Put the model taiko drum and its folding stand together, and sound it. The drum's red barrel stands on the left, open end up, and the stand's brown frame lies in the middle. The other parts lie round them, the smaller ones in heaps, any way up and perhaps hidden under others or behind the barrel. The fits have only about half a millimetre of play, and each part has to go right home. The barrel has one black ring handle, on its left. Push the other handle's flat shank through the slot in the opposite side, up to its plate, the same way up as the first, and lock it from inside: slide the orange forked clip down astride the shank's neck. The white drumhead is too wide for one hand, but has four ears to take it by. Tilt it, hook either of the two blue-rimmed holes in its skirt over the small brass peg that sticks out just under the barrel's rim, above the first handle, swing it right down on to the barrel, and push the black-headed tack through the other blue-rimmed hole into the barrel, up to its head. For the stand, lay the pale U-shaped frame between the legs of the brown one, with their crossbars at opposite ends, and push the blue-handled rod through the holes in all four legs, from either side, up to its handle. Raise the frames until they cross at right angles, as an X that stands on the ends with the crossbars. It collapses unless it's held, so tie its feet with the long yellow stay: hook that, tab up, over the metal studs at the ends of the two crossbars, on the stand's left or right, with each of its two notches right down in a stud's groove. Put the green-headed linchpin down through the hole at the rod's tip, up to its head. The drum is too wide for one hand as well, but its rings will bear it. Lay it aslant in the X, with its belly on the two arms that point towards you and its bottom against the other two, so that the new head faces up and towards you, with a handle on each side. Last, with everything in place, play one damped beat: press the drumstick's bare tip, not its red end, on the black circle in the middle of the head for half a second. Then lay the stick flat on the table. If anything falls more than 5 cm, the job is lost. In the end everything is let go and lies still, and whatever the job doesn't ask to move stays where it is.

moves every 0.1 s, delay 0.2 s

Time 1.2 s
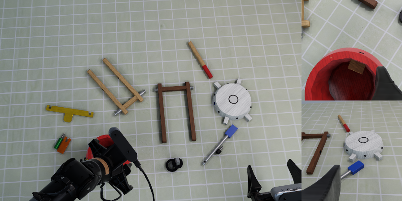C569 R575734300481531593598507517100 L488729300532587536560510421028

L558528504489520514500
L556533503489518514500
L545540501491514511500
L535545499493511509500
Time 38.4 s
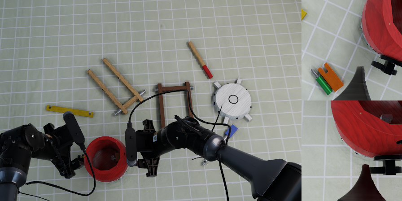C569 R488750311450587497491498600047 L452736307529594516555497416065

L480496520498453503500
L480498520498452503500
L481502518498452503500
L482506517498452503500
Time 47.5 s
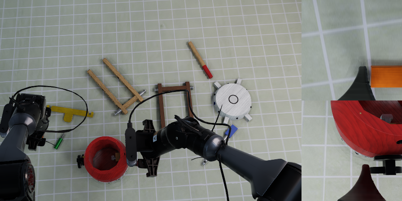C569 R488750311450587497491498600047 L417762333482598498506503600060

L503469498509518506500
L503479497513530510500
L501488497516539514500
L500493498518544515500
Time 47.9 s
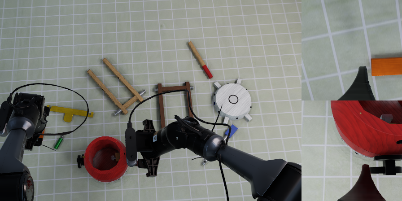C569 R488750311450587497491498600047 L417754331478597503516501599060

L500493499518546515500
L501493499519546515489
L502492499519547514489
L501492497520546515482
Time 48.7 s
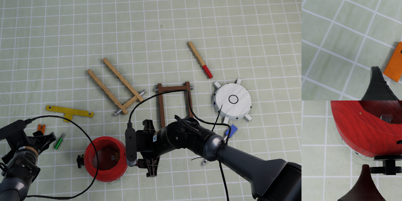C569 R488750311450587497491498600047 L418752324479579558590493542038

L501500500524532512500
L504508504522530507500
L506505506516521503500
L505498505510512502500
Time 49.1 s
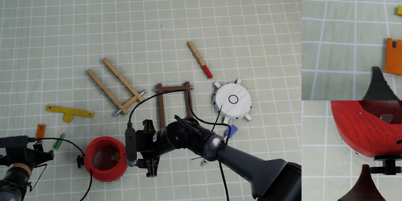C569 R488750311450587497491498600047 L418754321494565576600499509037

L504494503505504501500
L502496502503501500500
L502496501
L502496501
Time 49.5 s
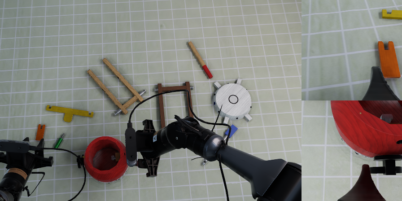C569 R488750311450587497491498600047 L419756321503558581600501495037

L501497501
L500498501
L499498501
hold
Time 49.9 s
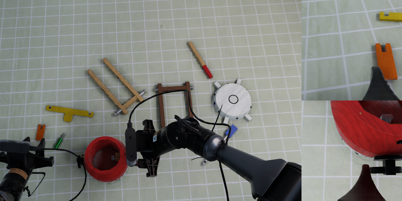C569 R488750311450587497491498600047 L420755321504557582600501495037

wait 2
L500505504
L501509506
L501511508
L501510508
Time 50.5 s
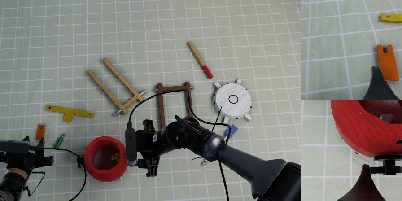C569 R488750311450587497491498600047 L419756322503556583600501496037

L501508508
L500507508
L500506509
L499506509
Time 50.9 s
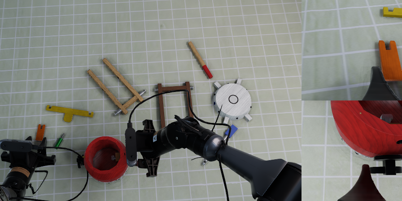C569 R488750311450587497491498600047 L420759323503557582600500496037

L499505509
L500503507
L500501505
L500500504
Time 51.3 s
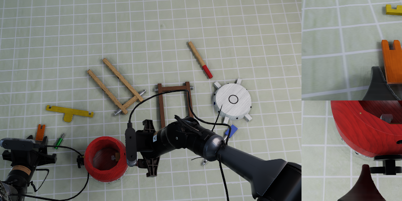C569 R488750311450587497491498600047 L420761325503557582600500496037

L500500504
L500500504
L500500504
L500500503
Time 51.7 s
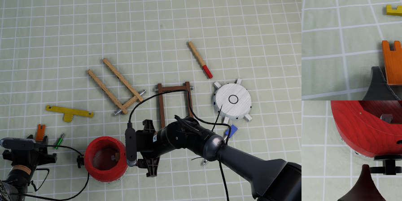C569 R488750311450587497491498600047 L420762325503557582600500496037

hold
hold
hold
hold
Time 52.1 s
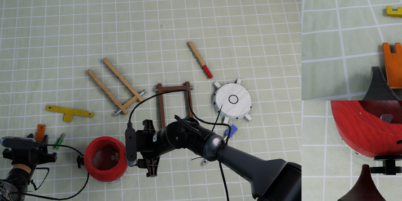C569 R488750311450587497491498600047 L420762326503557582600501496037

L500499500501500501462
L500499500501500501462
L500500500500500500478
L500501499499500500481
L500501499499500500481
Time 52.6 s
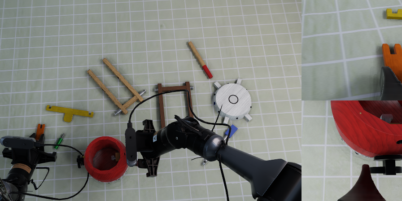C569 R488750311450587497491498600047 L420761326503556583600502496019

L500501499499500500481
L500484498
L500466498499499499490
L500470499
L499484499
L498495499
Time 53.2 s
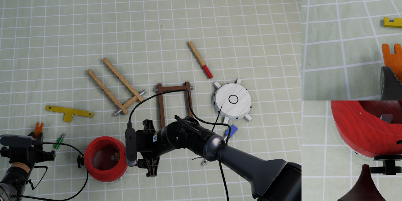C569 R488750311450587497491498600047 L420754326503556583600501496019

L497497500
L498497501
L498497501
L498497501
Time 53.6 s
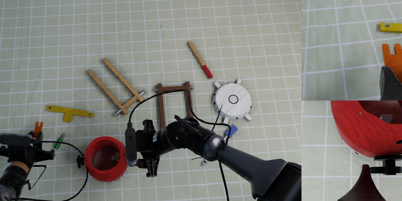C569 R488750311450587497491498600047 L420754325503557582600500496019

L498498501
hold
hold
hold
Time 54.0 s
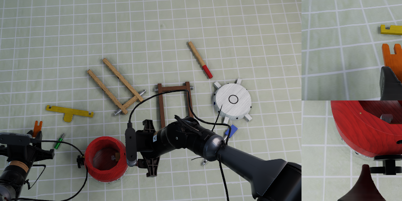C569 R488750311450587497491498600047 L420753326503557582600501496019

hold
L508478496502491499490
L517456492505481497490
L524443488507474485490
L525444484506472472490
L526454483503474461490
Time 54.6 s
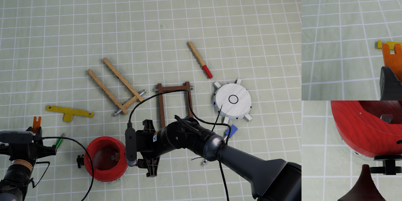C569 R488750311450587497491498600047 L423742326494552585600502506019

L528460484501478456490
L533470484496481453490
L538477483492484453490
L542487482485487454490
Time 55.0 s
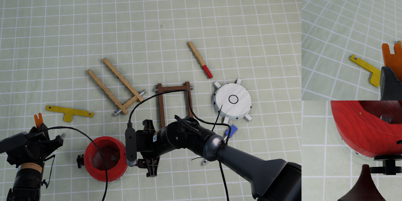C569 R488750311450587497491498600047 L431725321489550586587464532019

L544493481481489455490
L545499480476491457490
L547501479474492458490
L546504480471493460490
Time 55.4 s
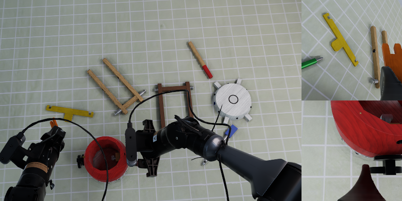C569 R488750311450587497491498600047 L441719317505563578553433551019

L545507481470493461490
L542511482468493463490
L539513483467493464490
L536513484465492465490
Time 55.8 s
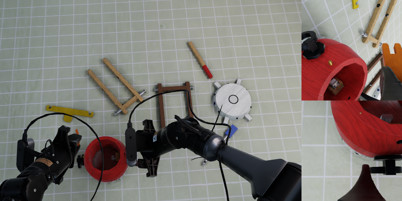C569 R488750311450587497491498600047 L453720312530575559516435574019

L535513486465492465490
L531515490466494473490
L528517493466497481490
L523521498469504497490
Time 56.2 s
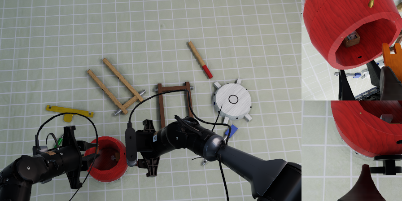C569 R488750311450587497491498600047 L463727308555576535488466593019

L521525501471511508490
L514519500481510509490
L506513498489506506490
L503506495495503502490
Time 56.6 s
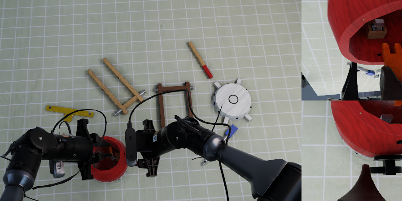C569 R488750311450587497491498600047 L470733310559580508489497599019

L503504495497502500490
L503503495497502500490
L503503496497502500490
L502502496
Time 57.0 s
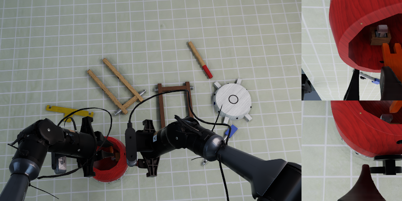C569 R488750311450587497491498600047 L470735311556583503492502600019

L501501498
hold
hold
hold
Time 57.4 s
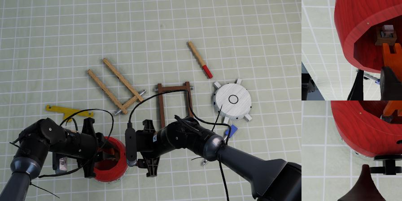C569 R488750311450587497491498600047 L471736310556583500493504600019

hold
L501503500
L501505500
L501507500
L500508501
L500507500
L500505500
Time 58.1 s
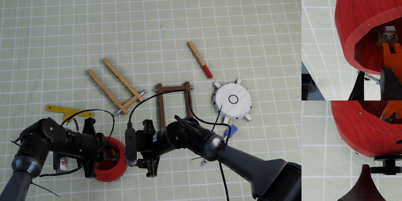C569 R488750311450587497491498600047 L471736310556583500494505600019

L501503500
L501503500
L501503500
L501503500
L501502500
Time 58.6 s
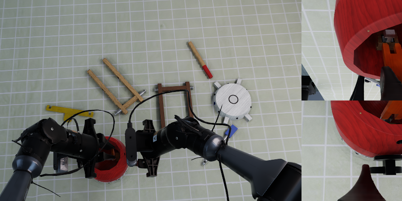C569 R488750311450587497491498600047 L471737310556583500494505600019

hold
hold
hold
L500502500
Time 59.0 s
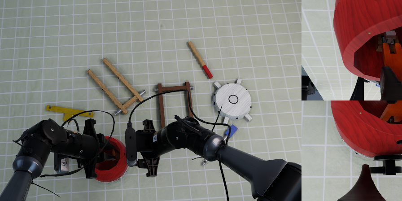C569 R488750311450587497491498600047 L471738310556583500493504600019

L499504500
L499505500
L499505500
L499506500
L500508501
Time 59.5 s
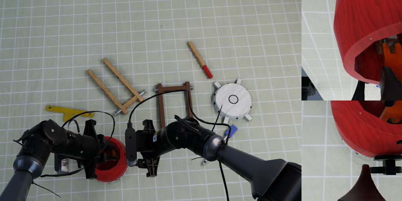C569 R488750311450587497491498600047 L471739310556583500494504600019

L500506501
L499506501
L499507501
L499505501
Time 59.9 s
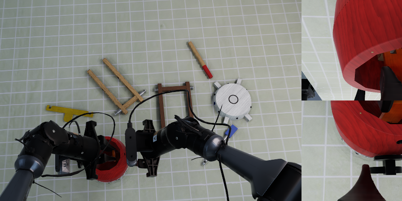C569 R488750311450587497491498600047 L471741310556583500494504600019

L499503501
hold
hold
hold
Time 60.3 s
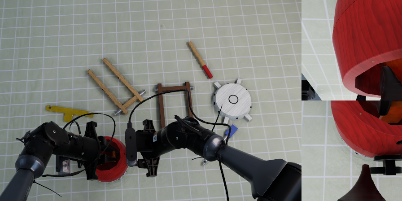C569 R488750311450587497491498600047 L471742310556583500494504600019

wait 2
R505487500 L500501500500500500514
R510474500 L500501500500500500506
R528477507509507495500 L496491500
R544485514519514491500 L493479499
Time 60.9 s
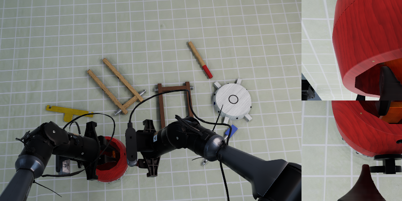C569 R489749311450587497491499600047 L471743310556583500494504600024

R559499520527520491500 L490470499
R565507524531521493500 L489465499
R565509525529519500500 L492474499
R563508525525516506500 L495484499
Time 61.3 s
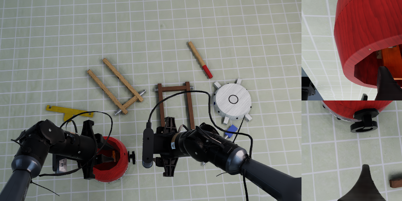C569 R506744315460589521505480598047 L469739310557582500493505600025

R562507524519515511491 L497491499
R562506523514515515491 L498492500
R561507521510516516486 L498493500
R561507520509517517490 L498493500
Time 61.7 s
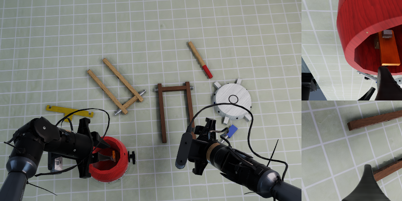C569 R530747324466579551525455586041 L468735309557582499494505600025

R562507521505520519494 L499494500
R563506521501522523500 L499496500
R561509519492520528500
R559513516486517533500
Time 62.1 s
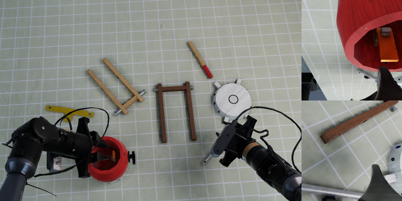C569 R553750331466568565553456573029 L468734309557582500494504600025

R544522516482510531500
R529527518483504528500
R512520513489500518500
R503511505495499510500
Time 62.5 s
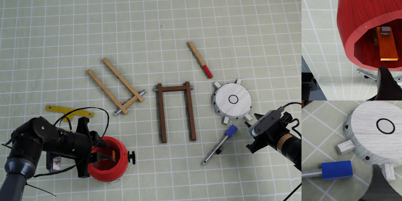C569 R574756338460566563576486563029 L468733309556583500494504600025

R497503501499499505500
R496501500500499503500
R496500500500499503500
R497501500
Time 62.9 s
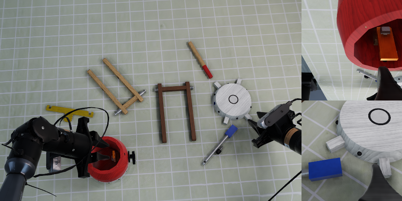C569 R576760340454566559578498563029 L468733309556583500494504600025

R498500500
hold
hold
hold
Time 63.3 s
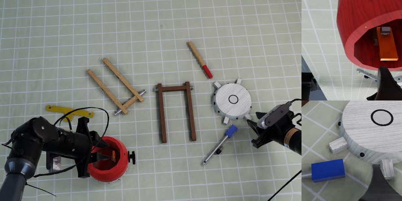C569 R575760340452565559577500563029 L468733309556583500494504600025

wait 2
R498506503
R496510505
R495511507
R495509507
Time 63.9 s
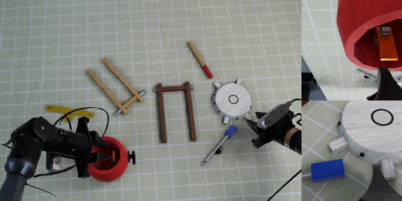C569 R575761340451565559577501564029 L468733309556583500494504600025

R497508507
R497507506
R497507506
R497507505
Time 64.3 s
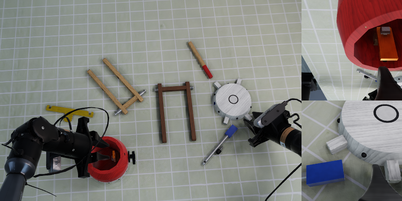C569 R574764342451565558577501564029 L468733309556583500494504600025

R497505504
R498503503
R498500503
R498500502
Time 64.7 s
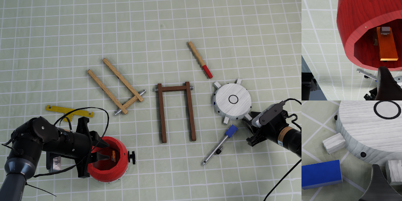C569 R573767343451565558577501563029 L468733309556583500494504600025

R498500501
hold
hold
hold
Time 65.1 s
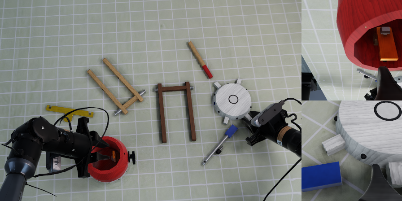C569 R573767343452565559577500563029 L468733309556583500494504600025

hold
hold
hold
hold
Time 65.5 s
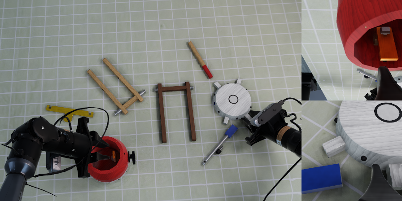C569 R573766344452565559577500564029 L468733309556583500494504600025

R500500500500500500472
R500500500500500500472
R500500499500500500486
R500500499500500500490
R500500500500500500490
